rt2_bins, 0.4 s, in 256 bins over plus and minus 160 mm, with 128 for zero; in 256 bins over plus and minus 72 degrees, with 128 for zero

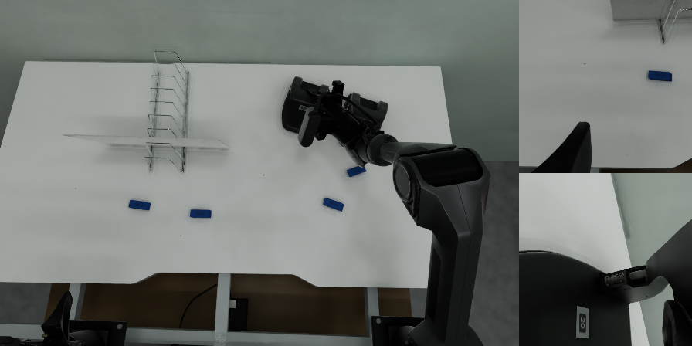R 538 -151 97, 80 45 -40, 52 -19 83, 13. L 88 309 302, 78 3 -62, -1 -100 -6, 100. Camera 105 -23 829, 31 0 -95, -1 -100 0

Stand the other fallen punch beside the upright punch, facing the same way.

0 128 128 127 128 128 128 255 128 128 128 128 128 128 0
